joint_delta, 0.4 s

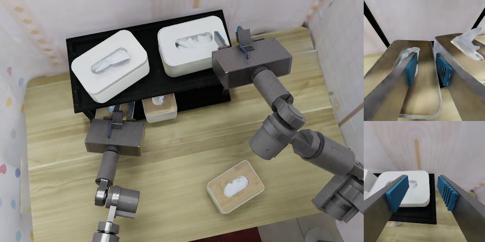R joints 142 -96 42 83 -7 -80 -129, 597 -178 329, 86 5 -50, 3 -100 -6, 48. L joints -91 -115 107 -71 35 16 -12, 578 114 95, 85 -31 -42, -34 -94 0, 31. Camera 210 37 1063, 27 -7 -96, -25 -97 0

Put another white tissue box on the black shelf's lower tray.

R502500502503502500500499 L495500494515519486482511
